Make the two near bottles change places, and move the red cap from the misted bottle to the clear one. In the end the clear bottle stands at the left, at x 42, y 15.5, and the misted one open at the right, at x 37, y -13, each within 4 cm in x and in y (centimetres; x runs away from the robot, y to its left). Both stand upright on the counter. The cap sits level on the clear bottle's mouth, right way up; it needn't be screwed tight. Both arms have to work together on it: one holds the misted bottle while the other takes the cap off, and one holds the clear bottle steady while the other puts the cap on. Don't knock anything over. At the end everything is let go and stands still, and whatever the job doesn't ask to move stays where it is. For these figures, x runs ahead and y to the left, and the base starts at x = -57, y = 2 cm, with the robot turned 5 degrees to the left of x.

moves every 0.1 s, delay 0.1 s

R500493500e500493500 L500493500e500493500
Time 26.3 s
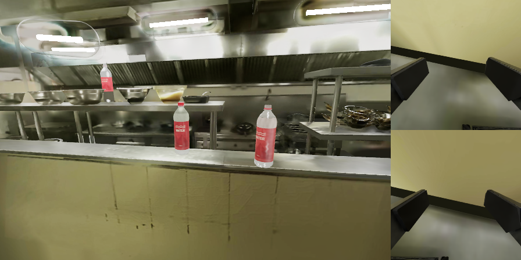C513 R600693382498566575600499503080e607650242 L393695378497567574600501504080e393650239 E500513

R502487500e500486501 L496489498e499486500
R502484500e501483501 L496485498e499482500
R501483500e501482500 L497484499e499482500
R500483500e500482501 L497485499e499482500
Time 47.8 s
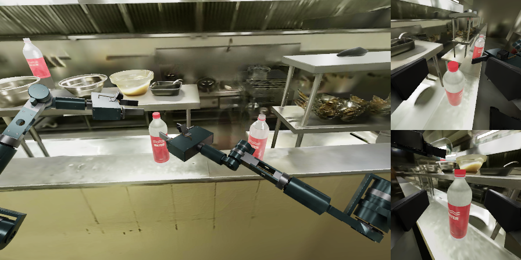C531 R474595411427499568568500573081e599601317 L447574420586526544546501411076e370595313 E500531

R487500517 L511507509499500500485
R481500524 L514510513499500500487
R478499526 L516511512
R476499527 L516511511
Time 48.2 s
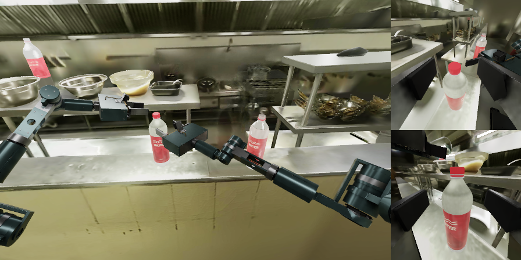C531 R468596420427499568568501573081e591592320 L451578424586527544546500411057e374595315 E500531

R476502524 L514509508
R476502520 L513508506
R483508513 L513508506
R488512507 L513507506
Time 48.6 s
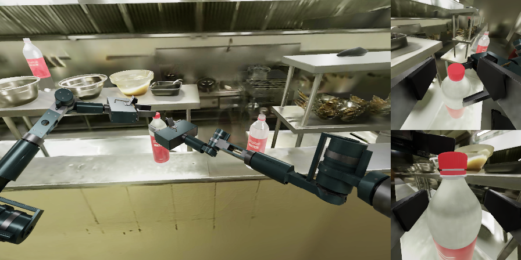C531 R458597430427499568568501573081e572577321 L457582428586527544546500411057e379595317 E500531

R494517504 L512507505
R496518501 L511507505
R499514501 L508506504
R499509501 L505504502
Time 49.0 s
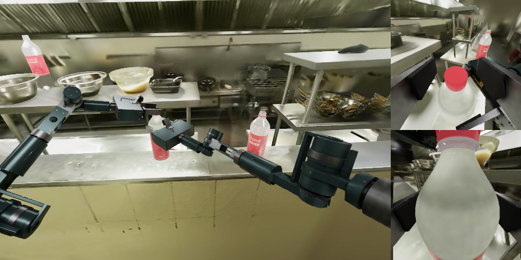C531 R454600428426500568568499574081e560575315 L460581427585527545547501411057e382593315 E500531

R500504500500501500482 L503502501500500500464
R500503500500500500482 L501502501500500500464
R501501501500500500488e491495495 L500500500500500500487
R500500500500500500490e494496496 L500500500500500500492
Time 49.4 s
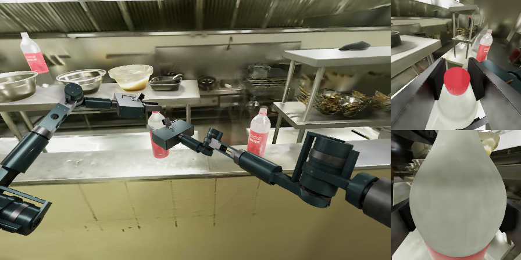C532 R459603430428499569569500572073e563579316 L465583430586527544545500411029e385595320 E500531

R500498500500500500490 L500499500500500500492
R500500500501500499491 L500500500501500500492
hold
hold
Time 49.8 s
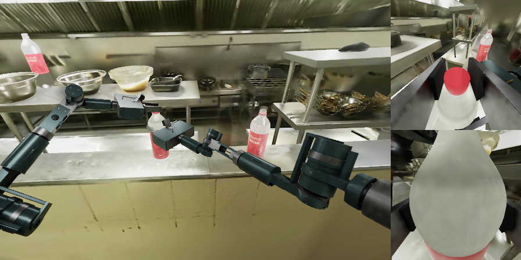C532 R459604430428500569569500572073e562579315 L465584430586527544545500411029e385595320 E500531

hold
hold
L500499500500497500490
L500499501500494500490
L500500501500488500490
